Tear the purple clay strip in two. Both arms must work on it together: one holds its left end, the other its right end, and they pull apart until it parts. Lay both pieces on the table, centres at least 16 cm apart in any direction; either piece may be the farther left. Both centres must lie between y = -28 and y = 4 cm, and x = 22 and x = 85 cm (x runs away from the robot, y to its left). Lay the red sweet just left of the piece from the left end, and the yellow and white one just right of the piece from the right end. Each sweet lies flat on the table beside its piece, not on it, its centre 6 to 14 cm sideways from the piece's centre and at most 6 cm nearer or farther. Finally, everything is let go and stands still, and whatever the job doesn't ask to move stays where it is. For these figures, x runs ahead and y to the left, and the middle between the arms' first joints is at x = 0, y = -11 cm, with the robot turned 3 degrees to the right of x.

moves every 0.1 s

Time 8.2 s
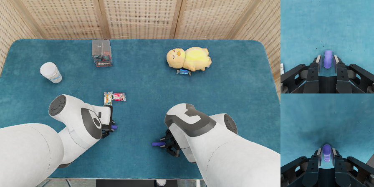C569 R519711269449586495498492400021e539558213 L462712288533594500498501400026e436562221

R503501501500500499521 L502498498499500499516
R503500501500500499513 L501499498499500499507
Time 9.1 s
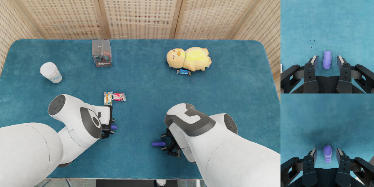C569 R520711269450586495498493400042e538558213 L463712287534594499498499400042e435562221

hold
hold
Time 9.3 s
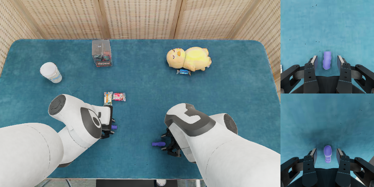C569 R520711269450586495498493400042e538558213 L463712287534594499498499400042e436562221

hold
hold
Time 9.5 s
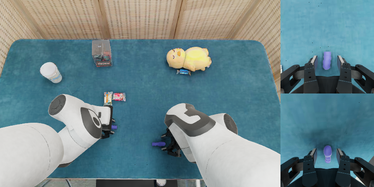C569 R520711269450587495498493400042e538558213 L463712287534594499498499400042e436562221

hold
R505490500 L500490500
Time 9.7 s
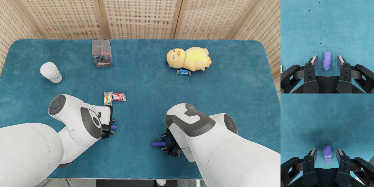C569 R520711269450587495498493400042e538558213 L463712288534594499498499400042e436561220

R510481500 L500482500
R525463502500501501511 L501468505
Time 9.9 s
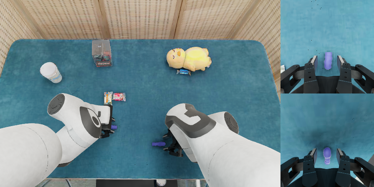C569 R523711269453588493499491400043e540557212 L463710288535594499498500400042e435561219

R537446503501501502511 L500457508
R556441502502502504516 L502460522500499507507
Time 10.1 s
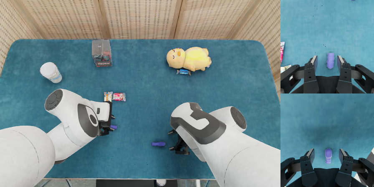C569 R530705271455589492500491400053e544556208 L463704290535594499497500400043e434559216

R570441500502503506508 L504467534500499513507
R580448497502503506516 L508484553499498518508
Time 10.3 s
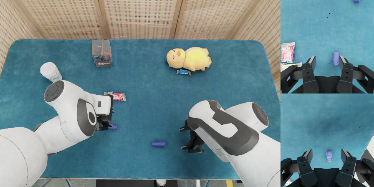C569 R541698271454588493499492400061e550554201 L464698295529596500496501400049e433558213

R585455496501502506509 L512499567499498521500
R583461499501501505516 L513511573499498521505
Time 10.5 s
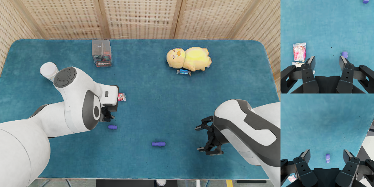C569 R552693270453588494498492400070e554553196 L465694301523597501496501400052e434558214

R581464502501500504508 L511520576499498521500
R571470504501499503512 L508531565499497518500
